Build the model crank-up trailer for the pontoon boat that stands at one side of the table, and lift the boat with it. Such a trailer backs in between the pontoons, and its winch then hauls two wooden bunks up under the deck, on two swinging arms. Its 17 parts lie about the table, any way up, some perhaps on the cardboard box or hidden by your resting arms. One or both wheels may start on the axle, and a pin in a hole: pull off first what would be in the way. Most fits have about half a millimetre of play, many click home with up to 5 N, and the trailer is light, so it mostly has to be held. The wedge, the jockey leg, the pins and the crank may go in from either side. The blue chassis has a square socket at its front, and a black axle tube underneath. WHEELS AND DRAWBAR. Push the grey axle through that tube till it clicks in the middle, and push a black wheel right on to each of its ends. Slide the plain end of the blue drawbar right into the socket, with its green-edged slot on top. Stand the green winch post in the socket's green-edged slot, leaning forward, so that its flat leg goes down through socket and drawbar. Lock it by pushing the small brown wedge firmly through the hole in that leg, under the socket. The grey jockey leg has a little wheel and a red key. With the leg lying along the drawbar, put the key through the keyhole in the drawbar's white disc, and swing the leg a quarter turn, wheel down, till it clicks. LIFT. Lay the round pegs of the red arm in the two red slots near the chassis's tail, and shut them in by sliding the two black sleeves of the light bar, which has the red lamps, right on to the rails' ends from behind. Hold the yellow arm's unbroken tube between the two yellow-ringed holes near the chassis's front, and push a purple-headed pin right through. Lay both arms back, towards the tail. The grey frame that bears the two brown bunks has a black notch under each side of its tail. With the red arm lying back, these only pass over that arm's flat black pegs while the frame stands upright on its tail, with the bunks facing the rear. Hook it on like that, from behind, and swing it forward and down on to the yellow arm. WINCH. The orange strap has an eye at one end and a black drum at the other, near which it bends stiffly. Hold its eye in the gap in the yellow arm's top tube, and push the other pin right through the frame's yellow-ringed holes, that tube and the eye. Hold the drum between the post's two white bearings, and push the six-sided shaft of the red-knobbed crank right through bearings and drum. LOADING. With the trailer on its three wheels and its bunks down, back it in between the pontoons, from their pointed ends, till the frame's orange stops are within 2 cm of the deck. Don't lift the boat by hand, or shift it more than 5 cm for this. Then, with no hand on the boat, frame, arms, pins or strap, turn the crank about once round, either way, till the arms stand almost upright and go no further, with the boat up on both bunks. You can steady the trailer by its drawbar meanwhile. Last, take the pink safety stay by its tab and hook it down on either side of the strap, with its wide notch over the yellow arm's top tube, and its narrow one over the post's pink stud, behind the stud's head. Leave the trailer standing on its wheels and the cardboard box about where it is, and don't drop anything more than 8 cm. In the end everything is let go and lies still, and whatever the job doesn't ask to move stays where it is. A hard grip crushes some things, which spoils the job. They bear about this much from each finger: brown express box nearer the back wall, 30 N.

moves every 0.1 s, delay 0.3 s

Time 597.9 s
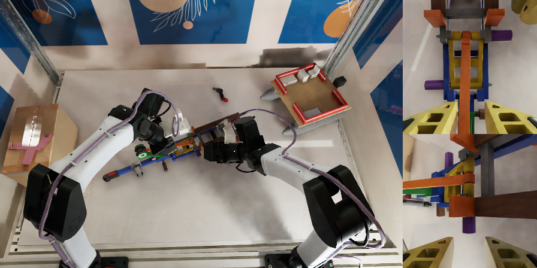C562 R502706342424561523565570528025 L476696346540590516540499408022

hold
hold
R507492498502500500500
R513483496504500500500
R518471500510501499500
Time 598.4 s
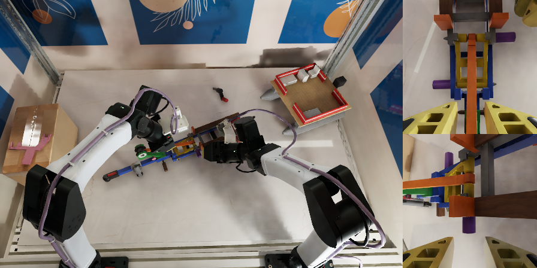C562 R502706342424561523565570528025 L476695348540590517540500408022

R521462503516501497500
R520463515520501494512
R521470526522502490512
R520479537521503488506
R518479545522504487500
R514482543520504488500
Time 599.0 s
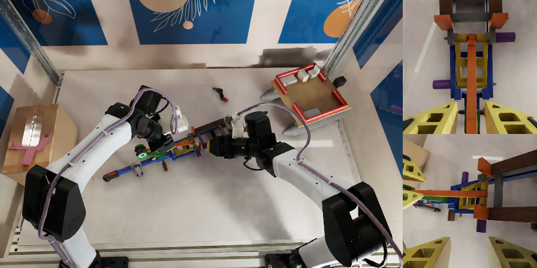C562 R507694345424556533565565540033 L476695348540590517540500408022

R513492545517504487500
R514499547515504486500
R515500552515505486500
R512500539512504489500
R512502539511504489500
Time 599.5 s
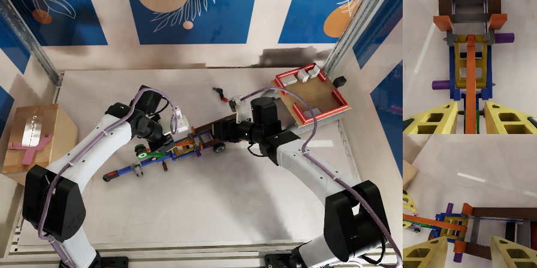C562 R511686359431554548572546552036 L476694347540590517540500408022

R511504542511504489500
R512505552513505488500
R511505540510505490500
R512508540510504491500
R511509543511504491500
